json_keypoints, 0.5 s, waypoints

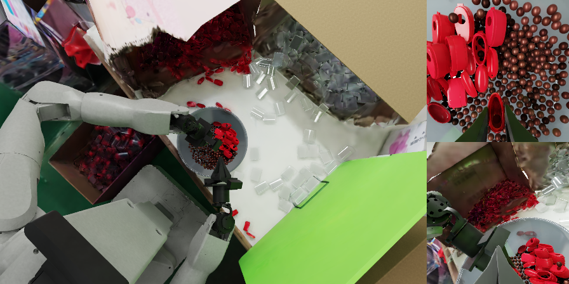R 430 -48 206, 72 69 -9, 58 -66 -47, 0. L 462 46 60, 10 -41 -91, -99 -13 -5, 18. Camera 385 -68 1225, 7 8 -99, 68 -74 -1
{"right": {"points": [343.5, -130.2, 216.4, 424.3, -41.0, 210.7, 435.8, -54.3, 201.2]}, "left": {"points": [450.8, 95.8, 168.5, 443.4, 44.1, 58.8, 481.1, 48.9, 60.6]}}

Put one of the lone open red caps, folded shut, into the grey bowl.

{"right": {"points": [344.1, -129.7, 216.2, 424.9, -40.5, 210.8, 436.4, -53.8, 201.3]}, "left": {"points": [449.0, 95.1, 165.7, 435.3, 42.6, 55.8, 484.7, 48.9, 57.9]}}
